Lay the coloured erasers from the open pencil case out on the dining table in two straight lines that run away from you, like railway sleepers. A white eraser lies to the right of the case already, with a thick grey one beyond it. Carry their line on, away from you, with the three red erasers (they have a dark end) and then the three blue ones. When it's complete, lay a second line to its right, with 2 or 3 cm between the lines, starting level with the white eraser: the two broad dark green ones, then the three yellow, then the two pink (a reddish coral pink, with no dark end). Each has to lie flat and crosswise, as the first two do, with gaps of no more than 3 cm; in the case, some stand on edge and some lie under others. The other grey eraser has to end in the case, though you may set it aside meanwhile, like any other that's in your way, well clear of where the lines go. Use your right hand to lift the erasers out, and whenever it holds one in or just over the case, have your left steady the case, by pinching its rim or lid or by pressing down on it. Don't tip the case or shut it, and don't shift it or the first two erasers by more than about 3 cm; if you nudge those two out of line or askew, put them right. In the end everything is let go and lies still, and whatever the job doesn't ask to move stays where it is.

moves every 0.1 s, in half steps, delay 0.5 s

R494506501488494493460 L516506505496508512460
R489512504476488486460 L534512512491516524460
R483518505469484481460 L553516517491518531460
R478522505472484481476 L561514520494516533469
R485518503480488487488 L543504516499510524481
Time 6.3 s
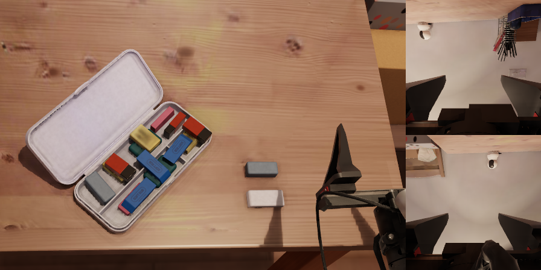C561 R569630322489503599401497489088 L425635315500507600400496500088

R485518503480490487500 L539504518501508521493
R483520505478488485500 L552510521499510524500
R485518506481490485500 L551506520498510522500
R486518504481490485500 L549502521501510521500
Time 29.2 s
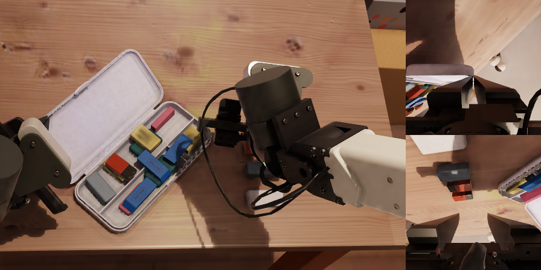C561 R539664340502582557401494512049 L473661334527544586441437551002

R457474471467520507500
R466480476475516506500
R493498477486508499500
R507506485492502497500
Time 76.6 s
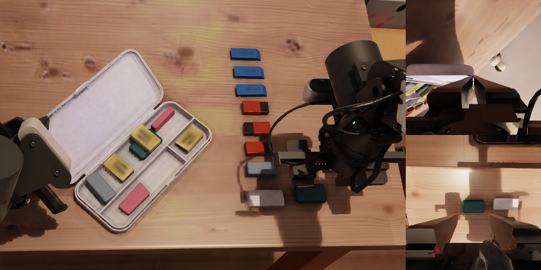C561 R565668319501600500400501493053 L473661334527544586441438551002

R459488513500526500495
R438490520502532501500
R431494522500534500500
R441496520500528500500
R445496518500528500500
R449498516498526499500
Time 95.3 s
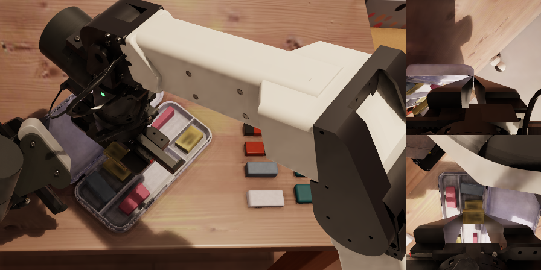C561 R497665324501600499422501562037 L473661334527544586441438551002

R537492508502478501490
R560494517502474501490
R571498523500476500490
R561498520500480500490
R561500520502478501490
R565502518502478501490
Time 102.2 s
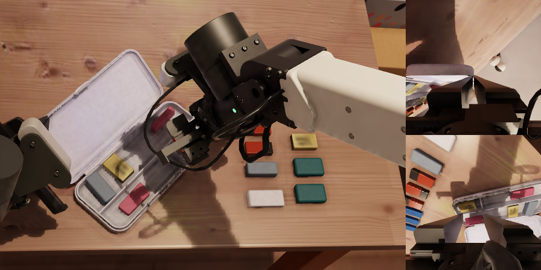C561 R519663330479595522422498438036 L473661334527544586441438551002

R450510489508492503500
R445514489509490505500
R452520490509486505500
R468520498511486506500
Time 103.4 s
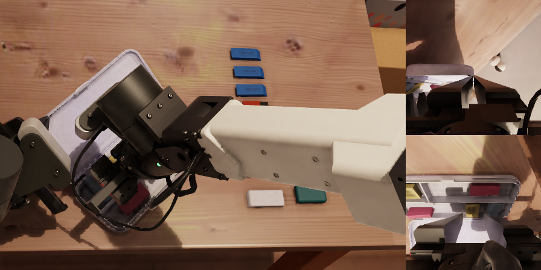C561 R497673323469591527437501422036 L473661334527544586441438551002

R499500502500500500488
R500498503500500500492
R502488501500500500492
R502480501500500500492
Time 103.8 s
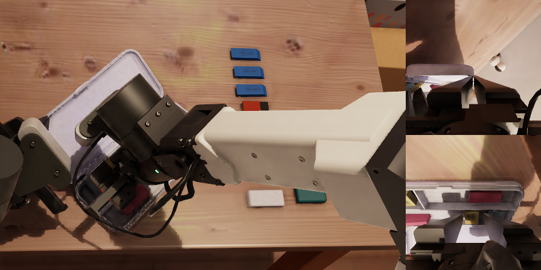C561 R497675323469591527437501422025 L473661334527544586441438551002

R500462500
R500450500
R502466501
R501488498
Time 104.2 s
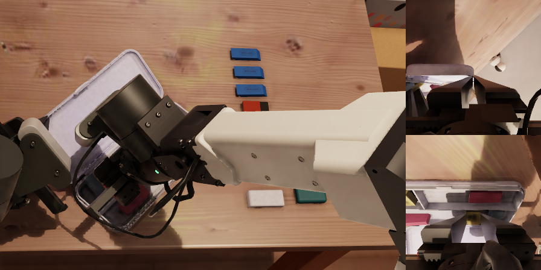C561 R497675323469591527437501422023 L473661334527544586441438551002

R502502497
hold
hold
R521496506500490500490
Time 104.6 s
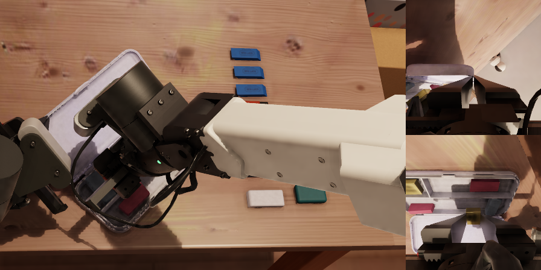C561 R497667324468591528437501422023 L473661334527544586441438551002

R540492514500480500490
R558490523500476500490
R565492524500474500490
R562496521500476500490
R561498520500476500490
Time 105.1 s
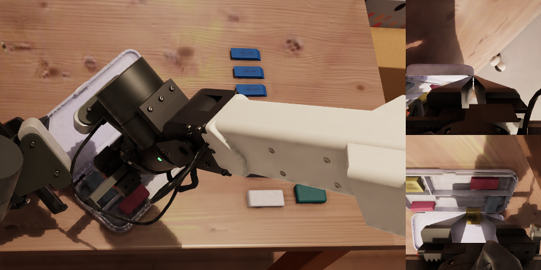C561 R498667323468591526438501421023 L473661334527544586441438551002

R564498520500476500490
R568500520500476500490
R568500520500476500490
R568500520500474500490
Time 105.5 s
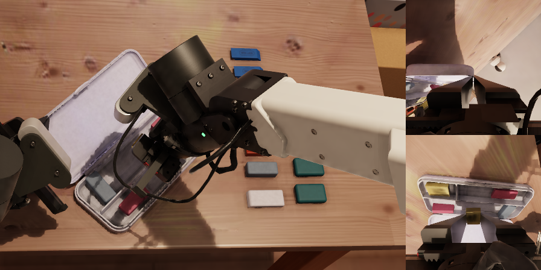C561 R510666329465591522449501414023 L473661334527544586441438551002

R566500519499474502490
R565502521499476502490
R566504519499476502490
R566502519499476502490
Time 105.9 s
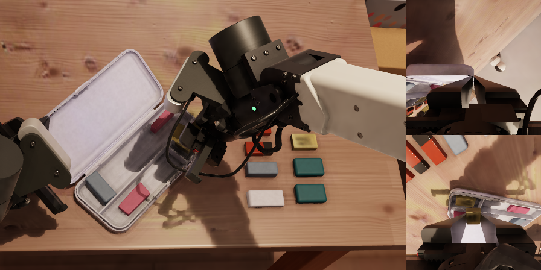C561 R525666334463591517461502408023 L473661334527544586441438551002

R565504518499474502490
R565506518499474502490
R565506518498476503490
R565510518498474503490
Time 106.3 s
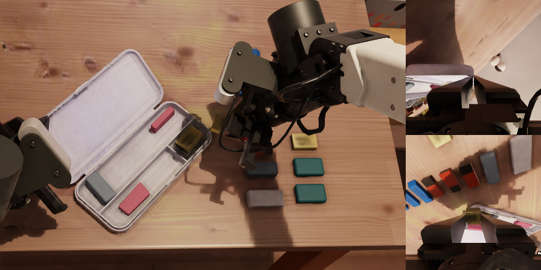C561 R537667339462591513472502404023 L473661334527544586441438551002

R563512517498472503490
R548512510498476503490
R533514503499474504490
R524520501498472506490
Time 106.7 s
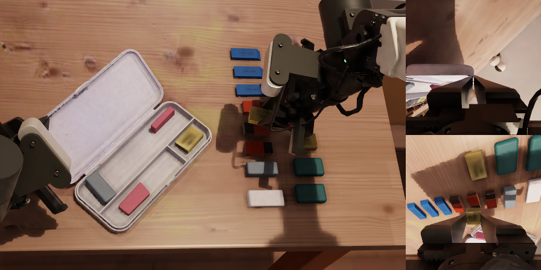C561 R553668346461592508486503401023 L473661334527544586441438551002

R514524498496480505490
R502524494496490505490
R493518492
R494516495
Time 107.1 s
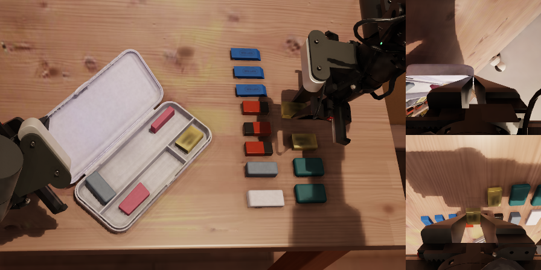C561 R563671349461592502501503400023 L473661334527544586441438551002

R494508495498500503514
R494502495498500503508
R495490493
R495480493
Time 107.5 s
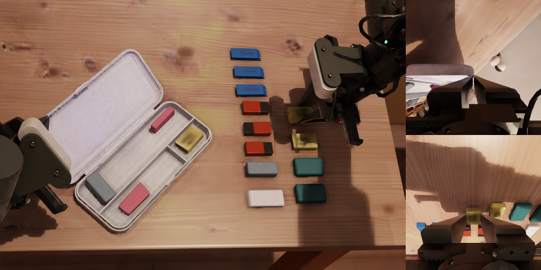C561 R565675350460592499508502400023 L473661334527544586441438551002

R493460492
R493446492
R495462491
R493484489495500503500
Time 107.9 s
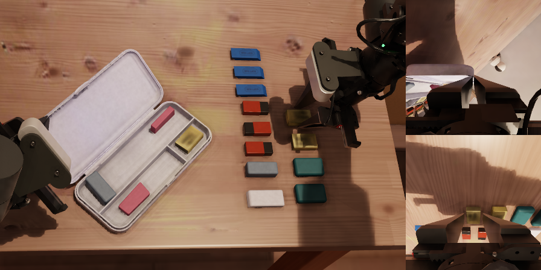C561 R565675350460592499508502400031 L473661334527544586441438551002

R493498489495500503500
R493498492
R495500493
R495500493
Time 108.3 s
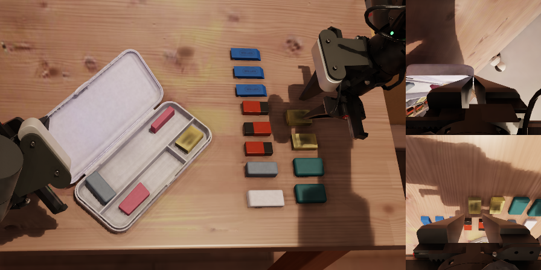C561 R565668350460592500508503400031 L473661334527544586441438551002

R495498493
R495500496
hold
hold
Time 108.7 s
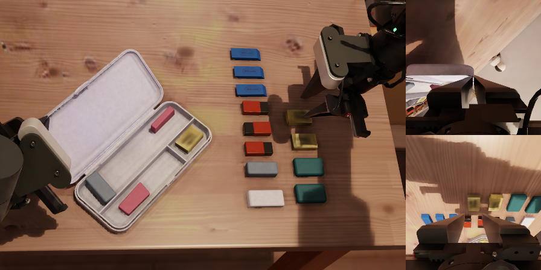C561 R565668349460592499508502400031 L473661334527544586441438551002

hold
hold
R488496496498514493516
R477490494496528486515
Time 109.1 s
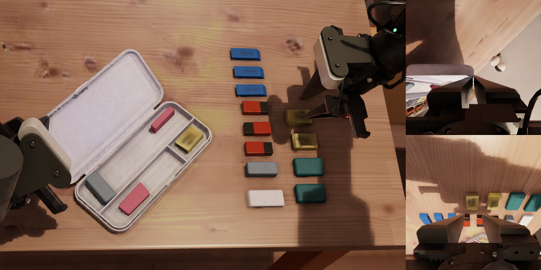C561 R564668349459591498508501400031 L473661334527544586441438551002

R461490495496536479509
R455494495496540476500
R455498495496540476500
R463498499496540479500
R478498503498530483500
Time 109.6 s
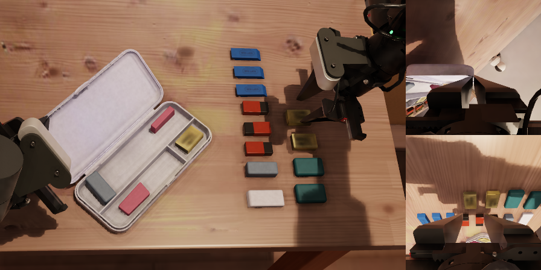C561 R560667347463593499499499400045 L473661334527544586441438551002

R471484498498532483500
R460466496499536479500
R468470498500528484500
R495486503501516493500
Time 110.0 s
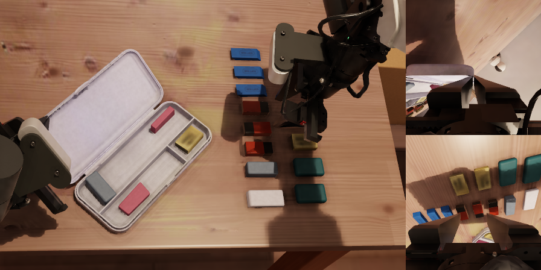C561 R551667345474597501480496402046 L473661334527544586441438551002

R511498506501508496500
R508498509
R507498508
R507498508
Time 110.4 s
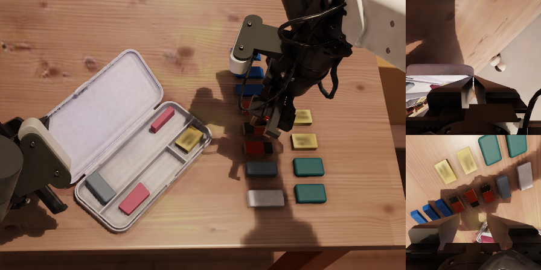C561 R543663343483599503464496407046 L473661334527544586441438551002

R505498507
R502498507
R500498503
hold
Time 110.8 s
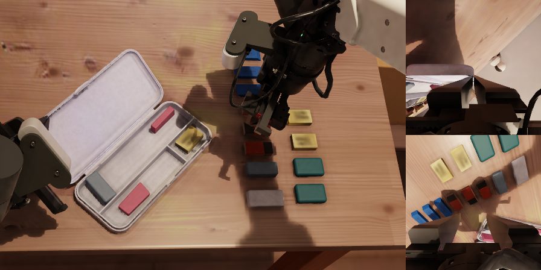C561 R544663343485599502461496408046 L473661334527544586441438551002

hold
hold
R478502493499506494500
R458504485497514490500
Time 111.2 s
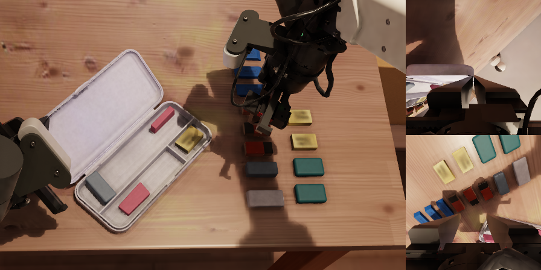C561 R545663344486599503461497408046 L473661334527544586441438551002

R438508479496518492500
R432514477496518492500
R435514476496516492500
R436518478497518490500
R436524478496522489500
R458518482496516492500
